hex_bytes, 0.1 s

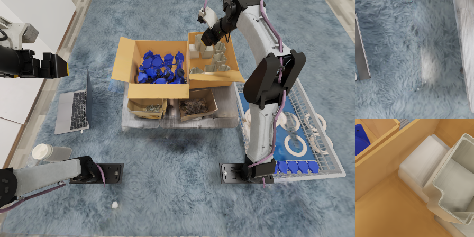R 124 450 580, -39 78 48, 64 -14 75, 16. L -389 318 285, 2 88 47, 100 -2 -2, 94. Camera 618, -1 93 38, 100 1 0

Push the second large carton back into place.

7967A37C988D7C2702D40800800800800800800000
